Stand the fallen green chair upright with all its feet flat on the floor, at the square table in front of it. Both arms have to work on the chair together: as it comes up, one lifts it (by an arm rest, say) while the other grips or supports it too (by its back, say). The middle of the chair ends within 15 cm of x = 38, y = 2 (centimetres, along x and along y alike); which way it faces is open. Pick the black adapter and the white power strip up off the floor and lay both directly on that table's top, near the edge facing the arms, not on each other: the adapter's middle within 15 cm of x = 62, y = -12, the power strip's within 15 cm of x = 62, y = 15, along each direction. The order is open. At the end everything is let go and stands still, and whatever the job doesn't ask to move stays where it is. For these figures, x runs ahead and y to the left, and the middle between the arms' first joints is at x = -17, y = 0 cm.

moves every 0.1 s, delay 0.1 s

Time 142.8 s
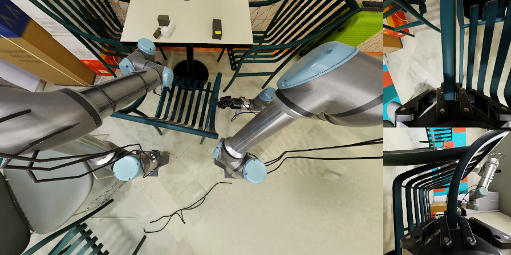C577 R535668333400499508502400507030 L418672358463592487591534477034

hold
R500500500500500500505 L500500500500500500514
R500500500500500500505
R500500500500500500510 L500501500
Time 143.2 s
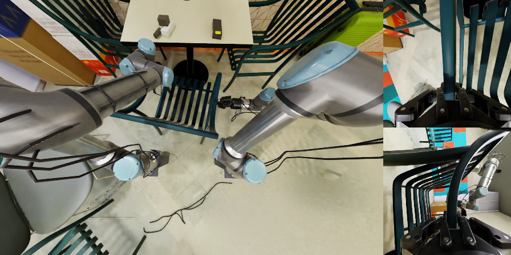C577 R535668333400499508502400507044 L419672358463592487591534477034

R500501500 L497500500
R500501500500500500514 L497501500500500500509
R500501499500500500517 L498501500
R500501499500500500528 L498501500500500500508
